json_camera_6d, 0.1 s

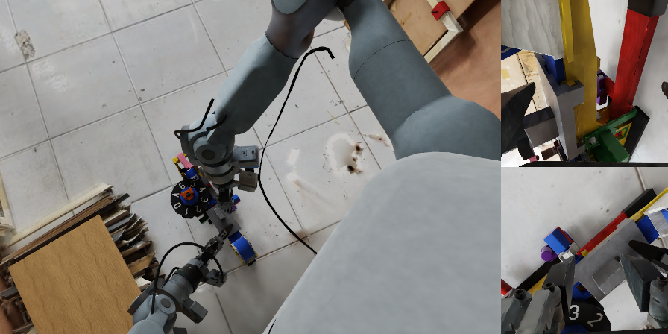R -54 97 1070, 8 53 84, -1 85 -53, 42. L -68 182 1126, 51 -55 66, -38 54 75, 101. Camera 1181, 0 -32 -95
{"right": {"position": [-0.054, 0.097, 1.070], "rotation": [0.997, -0.031, -0.073, -0.013, 0.847, -0.532], "gripper": 0.042}, "left": {"position": [-0.068, 0.182, 1.126], "rotation": [0.770, 0.635, -0.071, -0.379, 0.543, 0.749], "gripper": 0.101}}

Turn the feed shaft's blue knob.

{"right": {"position": [-0.041, 0.091, 1.082], "rotation": [0.954, 0.238, -0.182, -0.299, 0.783, -0.546], "gripper": 0.042}, "left": {"position": [-0.068, 0.182, 1.126], "rotation": [0.770, 0.634, -0.071, -0.379, 0.544, 0.749], "gripper": 0.101}}
